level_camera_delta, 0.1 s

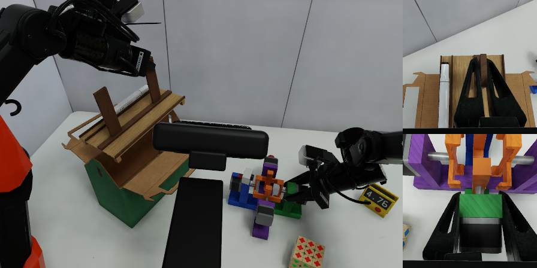R 218 513 416, -75 63 20, 24 -2 97, 36. L -117 250 546, 48 53 70, 83 0 -56, 5. Camera 593, 0 63 78, 100 0 0

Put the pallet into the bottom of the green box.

R499504497498500499464 L504506499501501499495
